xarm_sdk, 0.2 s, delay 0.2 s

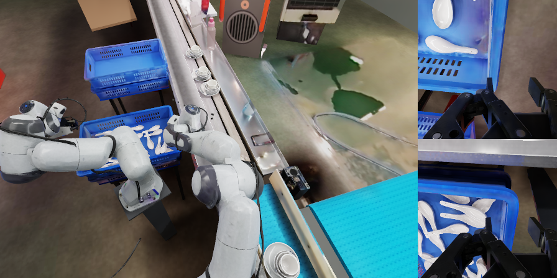R 249 414 44, -19 26 -95, -33 -92 -19, 52. L -207 890 44, 20 30 -93, -95 31 -11, 52. Camera -19 -244 1051, 35 47 -81, 80 -59 0
right.set_servo_cartesian([249.3, 413.6, 44.1, -168.6, 15.1, -16.8])
right.set_gripper_position(500)
left.set_servo_cartesian([-207.2, 889.7, 43.7, -173.5, 20.4, -105.8])
left.set_gripper_position(496)

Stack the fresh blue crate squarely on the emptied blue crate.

right.set_servo_cartesian([244.5, 399.0, 50.8, -169.9, 15.6, -17.1])
right.set_gripper_position(496)
left.set_servo_cartesian([-201.3, 875.7, 46.2, -172.1, 18.8, -106.6])
left.set_gripper_position(498)
